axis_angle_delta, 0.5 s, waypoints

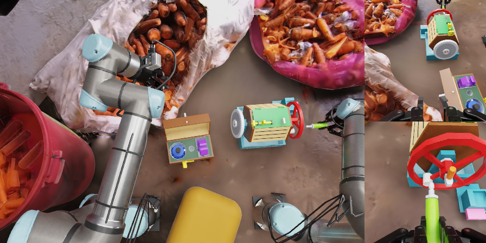R 381 -524 148, -2 51 -86, 100 6 0, 21. L 489 160 400, 2 -54 -84, -100 -2 -1, 28. Camera 136 112 1256, 24 -1 -97, -2 -100 1

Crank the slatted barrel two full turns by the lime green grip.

right position: -0.5 1.6 -6.2; rotation: -0.71 0.67 0.22 0.2; gripper: 0.0
left position: -5.2 16.5 0.8; rotation: 0.99 0.03 -0.12 11.1; gripper: 2.8
